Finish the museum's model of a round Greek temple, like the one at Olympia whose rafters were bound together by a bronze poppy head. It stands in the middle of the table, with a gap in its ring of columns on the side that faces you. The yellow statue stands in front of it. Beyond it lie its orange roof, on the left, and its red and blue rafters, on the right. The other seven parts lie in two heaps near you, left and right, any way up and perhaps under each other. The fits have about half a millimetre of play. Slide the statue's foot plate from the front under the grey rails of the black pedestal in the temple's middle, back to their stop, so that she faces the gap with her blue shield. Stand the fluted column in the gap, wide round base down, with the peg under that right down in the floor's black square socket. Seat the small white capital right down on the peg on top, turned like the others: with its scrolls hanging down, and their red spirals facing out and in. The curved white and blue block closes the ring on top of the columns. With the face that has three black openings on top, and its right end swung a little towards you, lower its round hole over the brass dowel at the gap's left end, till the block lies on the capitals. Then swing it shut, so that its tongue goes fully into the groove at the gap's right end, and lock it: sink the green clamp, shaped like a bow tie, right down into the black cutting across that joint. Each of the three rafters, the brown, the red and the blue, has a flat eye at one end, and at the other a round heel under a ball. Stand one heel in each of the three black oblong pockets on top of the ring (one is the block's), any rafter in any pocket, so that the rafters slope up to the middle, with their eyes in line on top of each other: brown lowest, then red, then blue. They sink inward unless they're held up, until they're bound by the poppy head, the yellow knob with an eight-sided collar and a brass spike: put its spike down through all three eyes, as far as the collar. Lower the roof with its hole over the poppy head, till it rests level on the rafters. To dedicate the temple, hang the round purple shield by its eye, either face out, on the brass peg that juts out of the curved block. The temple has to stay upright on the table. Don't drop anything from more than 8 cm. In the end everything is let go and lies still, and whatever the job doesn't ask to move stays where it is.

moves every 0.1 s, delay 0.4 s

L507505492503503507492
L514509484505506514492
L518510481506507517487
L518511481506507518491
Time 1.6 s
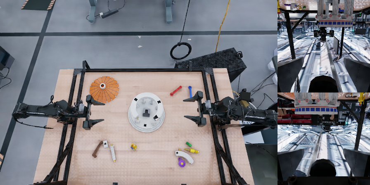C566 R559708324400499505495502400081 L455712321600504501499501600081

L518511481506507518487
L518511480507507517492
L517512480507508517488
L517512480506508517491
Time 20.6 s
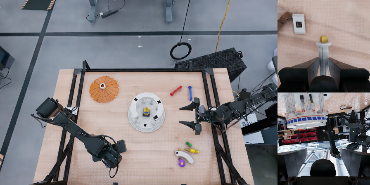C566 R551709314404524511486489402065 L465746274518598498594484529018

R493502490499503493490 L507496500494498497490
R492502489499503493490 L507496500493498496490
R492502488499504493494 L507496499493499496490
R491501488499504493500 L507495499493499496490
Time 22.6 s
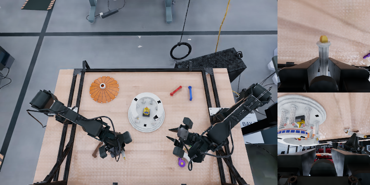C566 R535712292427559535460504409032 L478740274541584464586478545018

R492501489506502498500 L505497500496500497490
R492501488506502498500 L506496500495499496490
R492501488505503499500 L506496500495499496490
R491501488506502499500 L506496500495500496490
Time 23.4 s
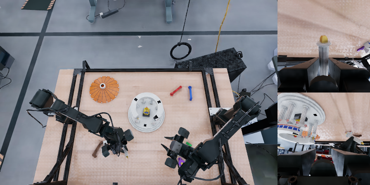C566 R529713283433558547454518413032 L482738274549575455583476550018

R491501488507500501500 L508495501495500495490
R492501488507500500500 L507495500495500495490
R491500488507500500500 L506496500495500495490
R491501488507501500500 L507497499495500496490
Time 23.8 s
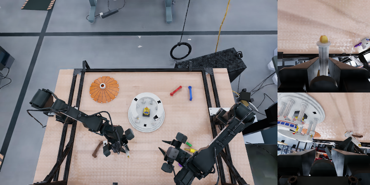C566 R526713278434554552453525415032 L485737274553569451582474552018

R495501494504501500500 L505497500497500498490
R495501492504499501500 L505497500497500497490
R493501490506499502500 L506496500496500495490
R491501488508499503500 L507496500495501494490
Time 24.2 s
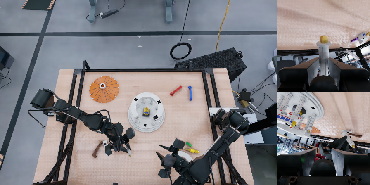C566 R522713274435549558453533418032 L487736274557562446580473553018

R491501488507499503500 L508496500495500494490
R491501488507498502500 L508496500495500495490
R493501491505499501500 L506496500497500496490
R491502497504499501500 L505497500497501496490
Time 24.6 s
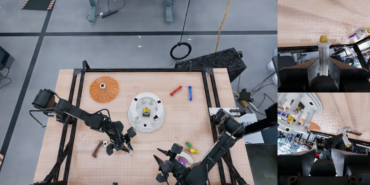C566 R520714270433543561453538421032 L490735274560556443578471555018

R488504502504499502500 L506497500496501495490
R485505503504499502500 L507496500496501495490
R486505503504499501500 L507496500497500495490
R487505502503499501500 L506496500497500495490
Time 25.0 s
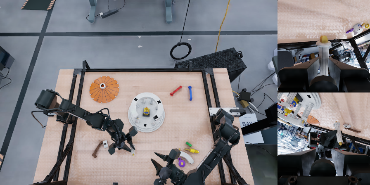C566 R517714267431537562453543423032 L492733274563549440577469556018

R488505502503499501500 L505496501497500495490
R490504502 L505496501497500496490
R494503502 L506496500496501495490
R498501500 L508495500496501494490
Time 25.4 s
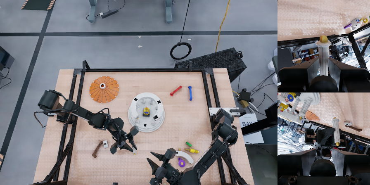C566 R511716268429532562454545424032 L495732274566542438575466557018

L507495499497501494490
L507495499497501495490
L507496500497501495490
L506495500497501495490
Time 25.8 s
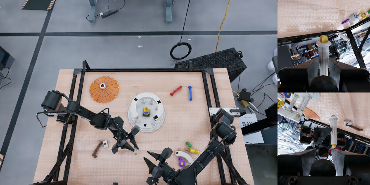C566 R508716269428531563454546425032 L498731274568534435573464558018

L504497500498500496490
L504497501498500496490
L505497500498501496490
L505497500498501496490
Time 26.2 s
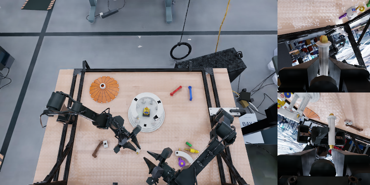C566 R508716269428531563454547425032 L500730274570527434571462559018

L505496500498501496490
L505496500499501496490
L505496500499500496490
L505497500498500496490
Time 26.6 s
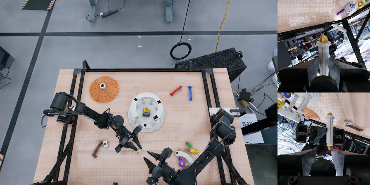C566 R508717269429531563454547425032 L502729274570522432570460559018

L505496500498500496490
L505496500498501496490
L504497501499501497490
L502498500
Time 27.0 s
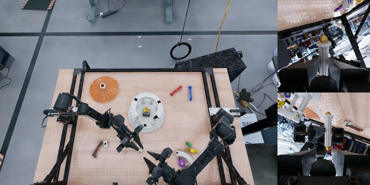C566 R508717269429531563454547425032 L504728274571517431568457560018

hold
hold
hold
hold
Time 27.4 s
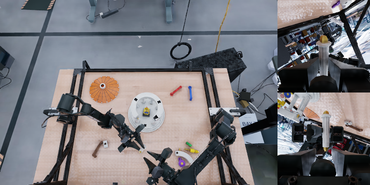C566 R508717269428531563454547425032 L505728275571513431567456560018

R497502502500497499500
R494504504499495498500
R493506505499494497500
R495505504499495497500
R496504503500496498500
R496503503
R495503504500498500500
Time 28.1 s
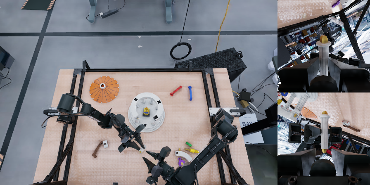C566 R506718270426533559459547422032 L505727275571513430567456560018

R496503504
R496502502500498499500
R496502503
R497501502
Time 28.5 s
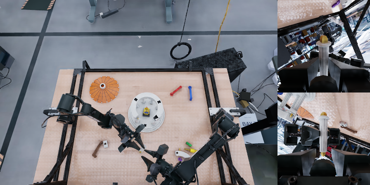C566 R505719271424534555463547420032 L505727275571513430567456560018

R497502503
R496502503
R496502503
R496503503
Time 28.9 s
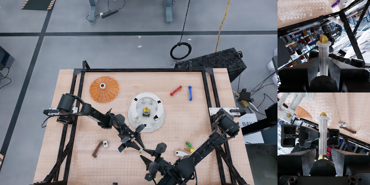C566 R503720272424535554465548419032 L505727275571513430567456560018

R497503503
R497503503
R496503504
R498502502
